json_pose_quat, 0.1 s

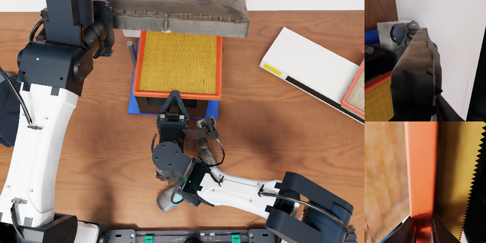R 326 41 239, 100 -7 -1, -1 -2 -100, 14. L 444 187 381, 82 -5 -57, 57 -4 82, 20. Camera 20 31 898, 35 -1 -94, -1 -100 1
{"right": {"position": [0.326, 0.041, 0.239], "rotation": [0.476, -0.490, 0.514, -0.519], "gripper": 0.014}, "left": {"position": [0.444, 0.187, 0.381], "rotation": [0.337, 0.646, 0.606, 0.320], "gripper": 0.020}}

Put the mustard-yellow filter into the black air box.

{"right": {"position": [0.326, 0.054, 0.250], "rotation": [0.487, -0.475, 0.521, -0.516], "gripper": 0.000}, "left": {"position": [0.444, 0.186, 0.377], "rotation": [0.337, 0.649, 0.604, 0.315], "gripper": 0.014}}
